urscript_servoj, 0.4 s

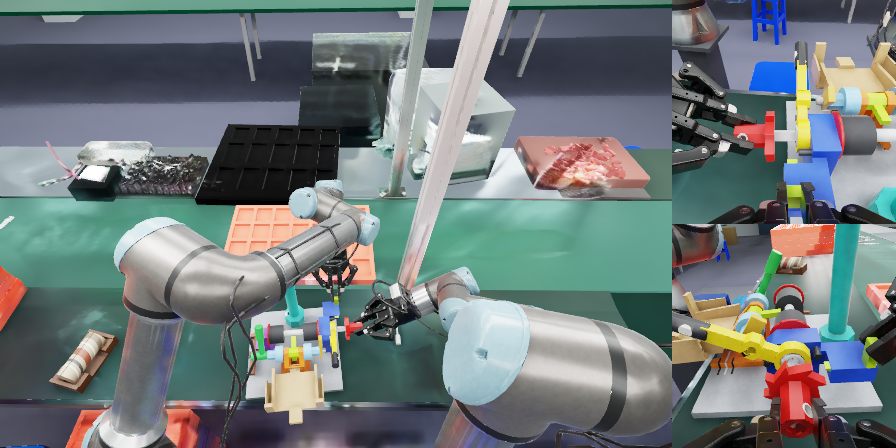R joints 80 -77 129 -113 -38 -300, 400 -27 73, -15 83 -54, 99 14 -6, 27. L joints 59 -55 78 -78 -115 -31, 474 40 99, -67 -9 -73, -14 99 0, 14. Camera -59 10 974, 68 4 -73, 5 -100 0
servoj([1.3989, -1.3459, 2.2520, -1.9803, -0.6661, -5.2398]) # right
rq_move(176) # right
servoj([1.0307, -0.9575, 1.3683, -1.3536, -2.0148, -0.5362]) # left
rq_move(214) # left

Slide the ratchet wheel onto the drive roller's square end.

servoj([1.4242, -1.3428, 2.2589, -2.0187, -0.6533, -5.2030]) # right
rq_move(255) # right
rq_move(255) # left
